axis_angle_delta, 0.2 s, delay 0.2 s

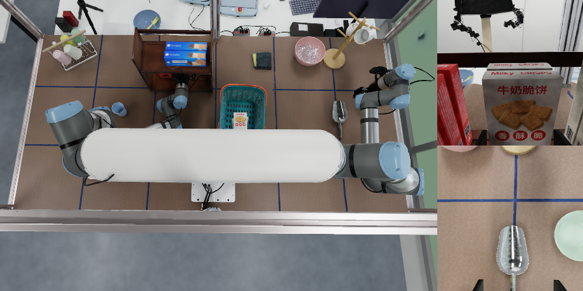R 445 -833 237, 2 13 -99, 0 -99 -13, 87. L 701 192 91, 93 -1 -36, -2 -100 -1, 87. Camera -152 -17 1611, 22 -1 -98, 0 -100 1

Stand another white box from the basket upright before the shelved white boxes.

left position: -8.4 0.1 0.8; rotation: 0.06 1.00 -0.04 0.4; gripper: 8.8
